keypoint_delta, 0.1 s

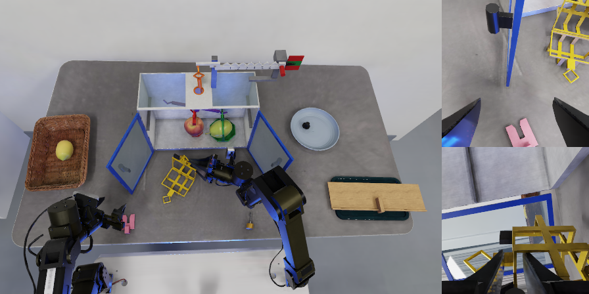R -56 904 356, -95 -2 32, -8 98 -18, 18. L -285 856 200, 28 71 65, 95 -10 -30, 70. Camera 1002, 4 91 42, 100 -5 0

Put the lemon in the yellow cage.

R500501500500498499500506497 L450501524495507501483503497
